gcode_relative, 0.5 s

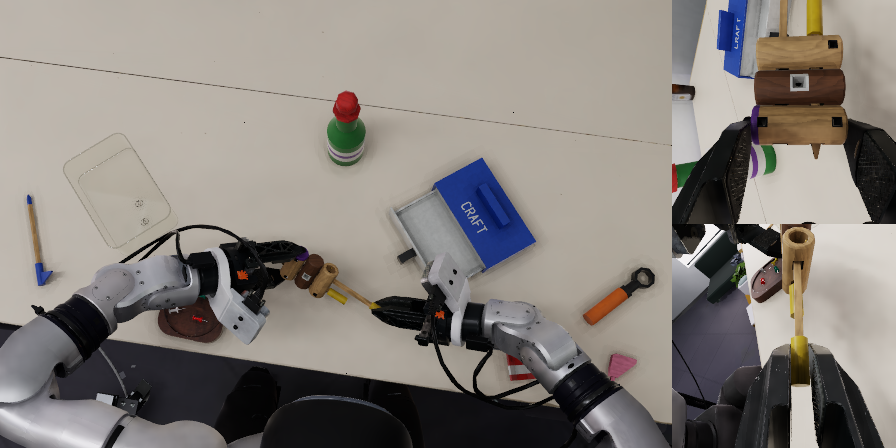R 215 -35 81, 6 94 -33, 79 -25 -56, 9. L 256 91 96, 34 -78 -52, -47 34 -82, 50. Camera 88 7 970, 25 3 -97, 14 -99 0

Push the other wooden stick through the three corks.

T1 G91 G1 X4.9 Y10.7 Z2.3 A0.0 B0.0 C0.0 S0.0
T2 G91 G1 X0.0 Y0.0 Z0.0 A0.0 B0.0 C0.0 S8.7
